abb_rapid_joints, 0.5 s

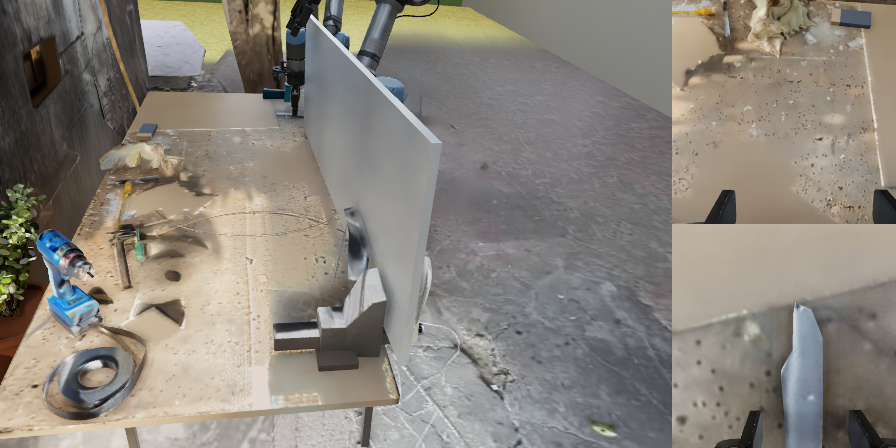R joints -18 -113 -109 -47 92 86, 293 109 26, 0 0 -100, -23 -97 0, 59. L joints -47 -55 -109 -86 72 41, 377 445 413, 46 -2 -89, -2 -100 1, 87. Camera 681 2200 804, -23 -82 -53, -97 24 6
T_ROB_R: MoveAbsJ [-17.7,-113.3,-109.0,-46.9,91.6,85.6], vmax, fine, tool0;
T_ROB_R: g_MoveTo 58.9;
T_ROB_L: MoveAbsJ [-46.5,-54.9,-109.3,-86.3,72.2,41.1], vmax, fine, tool0;
T_ROB_L: g_MoveTo 87.3;

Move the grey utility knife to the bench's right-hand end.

T_ROB_R: MoveAbsJ [-17.9,-114.6,-109.1,-45.5,91.6,85.4], vmax, fine, tool0;
T_ROB_R: g_MoveTo 18.7;
